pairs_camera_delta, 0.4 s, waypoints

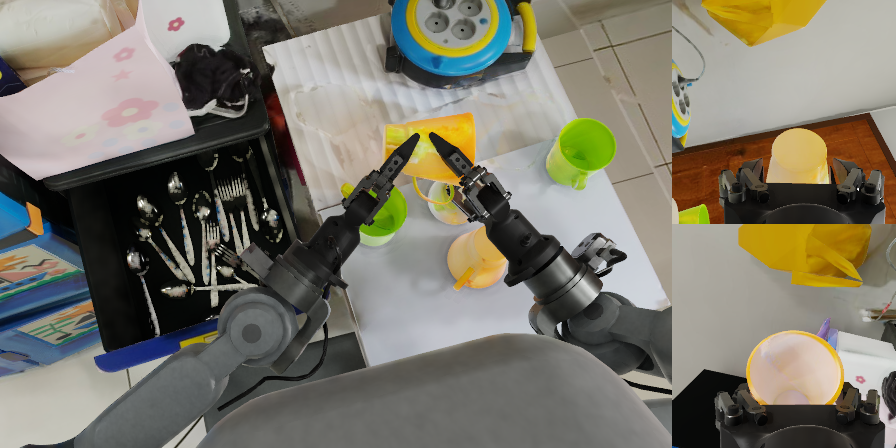R 112 -96 773, -67 -74 3, 1 3 100, 80. L 89 -95 772, 62 -79 1, -1 -3 -100, 81. Camera 982, 0 -28 -96

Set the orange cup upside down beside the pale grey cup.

R: position x=+0 y=+0 z=+0 rotation rx=+0.0 ry=+0.0 rz=+0.0 grip=-10 | L: position x=+0 y=-1 z=+0 grip=-25
